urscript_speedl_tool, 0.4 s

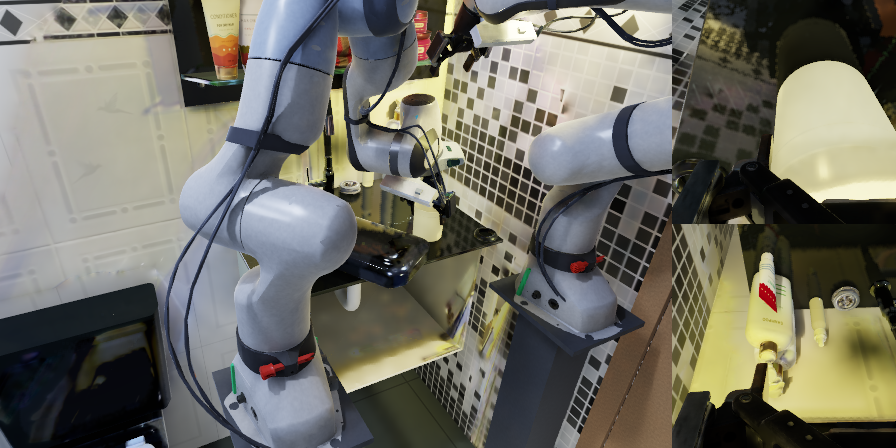R 257 252 1114, -20 87 45, -92 0 -40, 88. L 238 602 1061, 20 95 24, -77 0 64, 79. Camera 836, 0 51 86, 100 0 0

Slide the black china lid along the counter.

speedl(in_tool([0.000, 0.000, 0.000, 0.00, 0.00, 0.00]), a=5) # right
rq_move(0) # right
speedl(in_tool([0.000, 0.001, 0.000, 0.00, 0.00, 0.00]), a=5) # left
rq_move(0) # left
